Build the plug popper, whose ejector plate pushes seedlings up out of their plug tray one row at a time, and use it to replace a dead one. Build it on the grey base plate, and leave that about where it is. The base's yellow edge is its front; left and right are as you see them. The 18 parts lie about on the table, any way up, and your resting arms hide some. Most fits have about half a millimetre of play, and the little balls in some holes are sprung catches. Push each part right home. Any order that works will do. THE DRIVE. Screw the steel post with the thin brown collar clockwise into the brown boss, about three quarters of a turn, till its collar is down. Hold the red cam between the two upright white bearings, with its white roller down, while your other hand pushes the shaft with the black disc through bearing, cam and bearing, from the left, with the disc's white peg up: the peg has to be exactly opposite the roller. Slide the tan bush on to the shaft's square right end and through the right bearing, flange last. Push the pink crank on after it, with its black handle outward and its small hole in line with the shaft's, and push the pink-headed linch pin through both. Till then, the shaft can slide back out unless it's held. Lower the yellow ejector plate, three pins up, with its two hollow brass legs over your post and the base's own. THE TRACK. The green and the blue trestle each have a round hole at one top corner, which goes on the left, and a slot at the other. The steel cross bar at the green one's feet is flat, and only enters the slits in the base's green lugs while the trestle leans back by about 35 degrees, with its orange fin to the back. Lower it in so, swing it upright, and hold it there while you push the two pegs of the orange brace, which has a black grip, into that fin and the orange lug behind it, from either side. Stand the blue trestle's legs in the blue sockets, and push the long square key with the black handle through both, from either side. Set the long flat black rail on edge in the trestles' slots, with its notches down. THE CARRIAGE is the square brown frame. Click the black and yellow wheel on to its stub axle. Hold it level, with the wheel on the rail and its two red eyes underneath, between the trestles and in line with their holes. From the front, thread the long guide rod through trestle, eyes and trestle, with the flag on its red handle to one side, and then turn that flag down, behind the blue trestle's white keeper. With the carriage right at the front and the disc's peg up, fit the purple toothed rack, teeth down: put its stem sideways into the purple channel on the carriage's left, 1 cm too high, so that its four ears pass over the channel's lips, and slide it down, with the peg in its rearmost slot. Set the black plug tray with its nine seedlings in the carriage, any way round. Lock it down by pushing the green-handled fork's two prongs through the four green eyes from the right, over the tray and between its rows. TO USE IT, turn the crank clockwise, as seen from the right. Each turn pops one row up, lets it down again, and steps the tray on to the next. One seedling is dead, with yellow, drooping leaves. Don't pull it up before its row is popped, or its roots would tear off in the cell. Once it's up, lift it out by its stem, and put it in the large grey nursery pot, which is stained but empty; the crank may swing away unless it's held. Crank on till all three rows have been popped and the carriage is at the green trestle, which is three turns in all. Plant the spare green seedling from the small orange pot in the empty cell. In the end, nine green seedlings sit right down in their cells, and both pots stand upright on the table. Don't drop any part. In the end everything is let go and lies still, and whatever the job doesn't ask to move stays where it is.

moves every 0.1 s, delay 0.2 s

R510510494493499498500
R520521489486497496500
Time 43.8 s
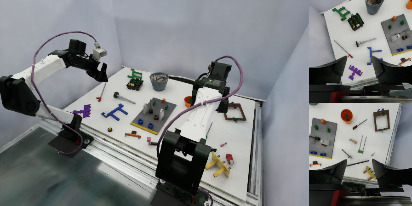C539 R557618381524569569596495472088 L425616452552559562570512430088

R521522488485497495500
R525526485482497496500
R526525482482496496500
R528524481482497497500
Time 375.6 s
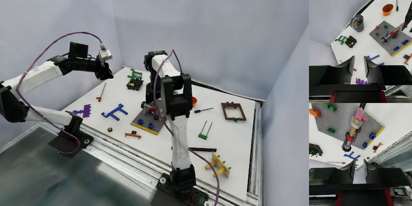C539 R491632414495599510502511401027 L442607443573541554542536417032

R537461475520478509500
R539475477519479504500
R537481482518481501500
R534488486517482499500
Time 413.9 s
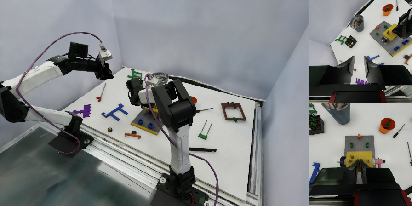C539 R498647428542548577588500453007 L442607443573541554542536417032

R501501500499500500514
R501501499499500500513
hold
R501502499
R501502499
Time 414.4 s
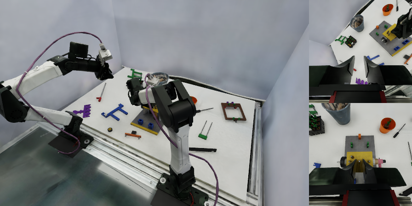C539 R498647428541548577588501452020 L442607443573541554542536417032

R501502499
R501502498
R501502498
R501502498
R501501498
R501501498
R501501498
R501501498
R501501498
R501502498
R501501498
R501501499
R501501499
hold
R501493498
R501486497
R500481497497498499500 L499500500499499499500
R498475498498497499500 L499500501
R498471500498494500500 L509510494495502500500
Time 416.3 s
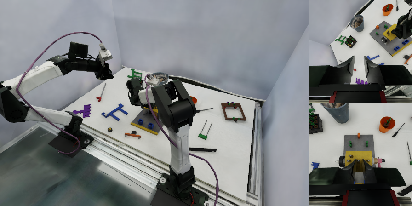C539 R498647427542549576588498452020 L442607443573541554542536417032

R498470499497492500500 L518520487491505501500
R499468499496489500500 L526531481488508503500
R499468501498490501500 L523531483489507503500
R510470497497489501500 L520532482489506504500
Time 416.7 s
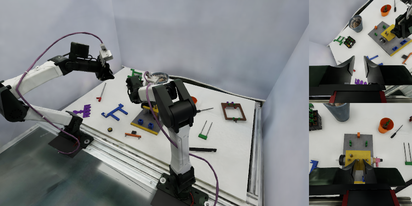C539 R498645426541552575589494455020 L444609441575542551539533414032

R520472493495488500500 L519531480490506504500
R528473489494487500500 L522530474491508504500
R522479490495489500500 L517523480493506503500
R522483485494487499500 L515525480493506504500
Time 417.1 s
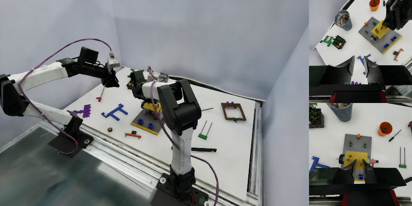C539 R502639426535555576592493462020 L451619435577551538529525408032

R522485483494485498500 L514526478493506505500
R530483480494483498500 L517531471492508506500
R525481484496486499500 L513526476493506505500
R521477483498484499500 L510525476493506505500
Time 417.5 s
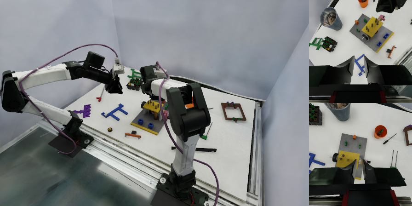C539 R510635423530559575595490470020 L456626427578557527519519404032

R518480481498482498500 L509525475494506505500
R522481476498480497500 L511530468493508507500
R519483481499484498500 L509526474494506506500
R516480480501483497500 L505526474494505507500
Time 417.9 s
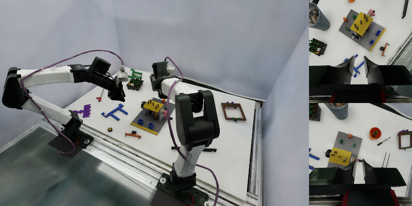C539 R520629418523560576597489480020 L460633419576563516509514401032

R513481478502481496500 L503525473495505506500
R519482472502479495500 L504530466494508508500
R515483478502483496500 L502525473495506507500
R511480478505482495500 L501525474496506507500
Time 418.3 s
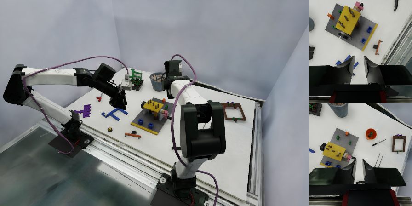C539 R528624412516560578599486491020 L462640409573568506500509400032

R507482477505481494500 L500525472496506506500
R511483471505480493500 L499528466496509507500
R514478466508480491500 L499531465497509508500
R509477468510479490500 L500528472498507506500
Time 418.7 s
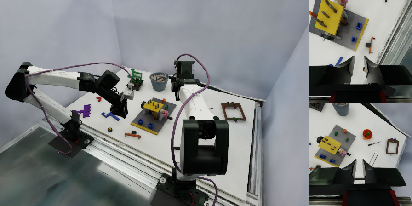C539 R535619405510557581598481501020 L462647400568573496490504401032

R502482472509479490500 L501523479499505504500
R499487478507483492500 L500519488499502503500
R498490484506487493500 L500515494499500503500
R498494487505491495500 L499513497
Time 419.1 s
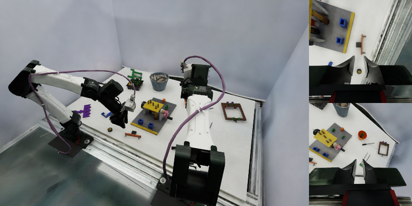C539 R542612395506549587596472509020 L462655391562578488480501402032

R498494488504493496500 L498512498500499503500
R498494490504494497500 L497511497
R499494492504495497500 L497511498500500503500
R498495493504495498500 L496511498
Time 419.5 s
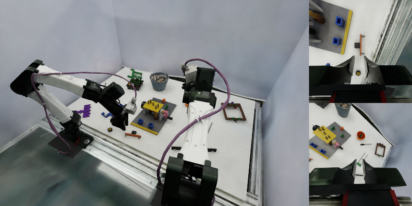C539 R544610391505546589593467512020 L462657390561578487479500402032

R498496494504495498500 L496510498500500503500
R497496498503495499500 L497507498
R496498502503495500500 L498503499501501500500
R495498504502495500500 L498502499
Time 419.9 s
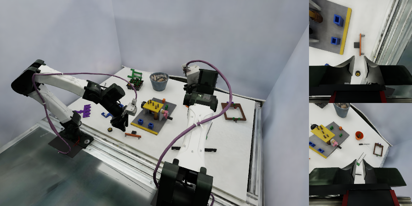C539 R545609388506544590593464511020 L462659389560579487479500402032

R495498504502495500500 L498502499
R495498504502496500500 L498502499
R495497503503496500500 L498502499
R495496503503496500500 L498501499
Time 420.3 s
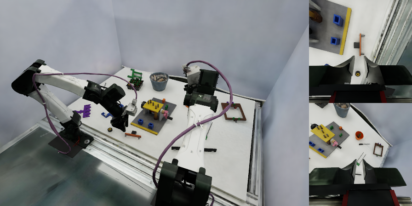C539 R545610388506544590593465512020 L462659389560579487479500402032

R495496503503496500500
R495496503503496500500
R495496503503496500500
R495496503503496500500
R495496503503496500500
R496496503503496500500
R497496502503497499500
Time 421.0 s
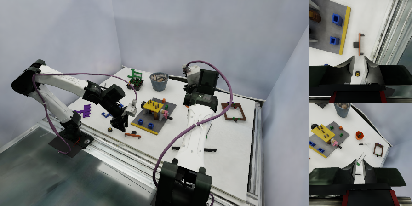C539 R545610388505544590593465512020 L461660389559579487479500402032

R499496502502498499500
R499496501
R500496501
R500496501
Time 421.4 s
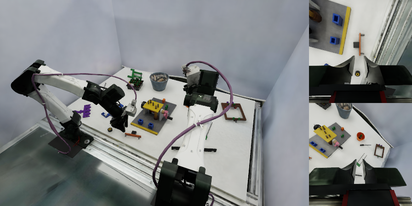C539 R544610389503543590593465514020 L461659389560579487479500402032

R500496501
R500496501
R500496501
R500496501
R500496501
R500496501
R500496501 L507505500500500498500
R500496500 L514510499500500496500
R500497500 L514509499500499496500
R500497500 L512514499499499498500
R500497500 L510513499499499500500
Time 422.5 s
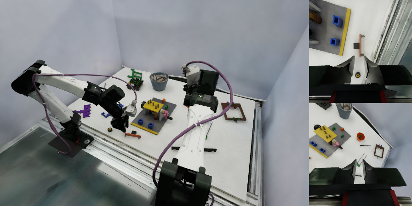C539 R544610389502543590592465514020 L463661389561578487478501402032

R500497500 L508513499
R500497500 L506513499
R500497500 L505511499
R500498500 L505510500
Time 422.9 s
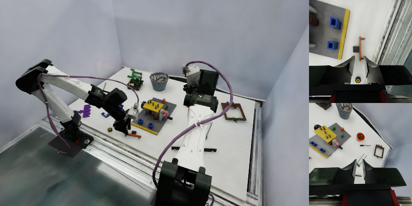C539 R544610389502543590592465515020 L465664388561578487477501403032

R500498500 L503511499
R500498500 L501511499499498502500
L500512498498498503500
L500511499498498503500
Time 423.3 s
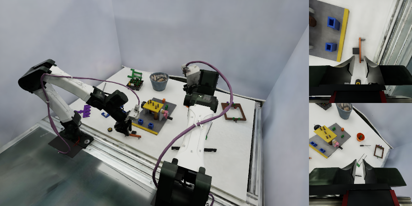C539 R544609389502543590592465514020 L466667388562578487477502403032

L500509499498498503500
L499506499498498502500
L500504499498498502500
L500504499
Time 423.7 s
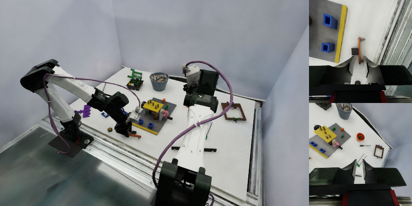C539 R544609389502542591592464514020 L466669388560578486477501403032

L499504499
L500504499
L500504499
L500504500
L500504500
L500503499
L500503499
L500503500
L500503500
L500503500
L500503499
L500503499
L500503500
L500502500
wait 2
